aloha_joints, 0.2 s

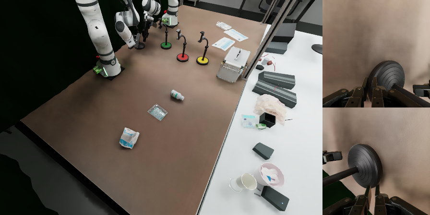R joints 53 0 42 -165 153 154 -70, -53 -161 47, -25 58 -78, 13 -77 -62, 11. L joints -41 32 -49 -137 126 152 151, -31 -16 37, 13 -56 -82, 15 -80 58, 11. Camera 816 -1084 765, -29 49 -82, 85 52 1
[-0.712, 0.553, -0.850, -2.398, 2.192, 2.648, 2.634, 0.12, 0.922, 0.001, 0.738, -2.879, 2.677, 2.689, -1.215, 0.13]

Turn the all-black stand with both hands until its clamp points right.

[-0.758, 0.615, -0.814, -2.359, 2.232, 2.625, 2.591, 0.12, 0.895, 0.171, 0.668, -2.801, 2.724, 2.694, -1.400, 0.12]
